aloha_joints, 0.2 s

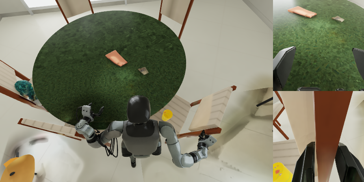R joints 43 -23 -39 16 68 -7 43, 22 -460 46, 83 -46 -31, -54 -79 -28, 23. L joints 8 44 98 -45 -35 86 -82, 153 290 220, 91 -32 -28, -31 -95 7, 82. Camera -175 7 1029, 48 3 -88, 1 -100 -2
[0.148, 0.763, 1.705, -0.789, -0.604, 1.509, -1.423, 1.00, 0.743, -0.400, -0.682, 0.282, 1.189, -0.116, 0.753, 0.28]

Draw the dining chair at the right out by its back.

[0.148, 0.763, 1.705, -0.789, -0.604, 1.509, -1.423, 1.00, 0.744, -0.401, -0.680, 0.285, 1.191, -0.120, 0.754, 0.00]
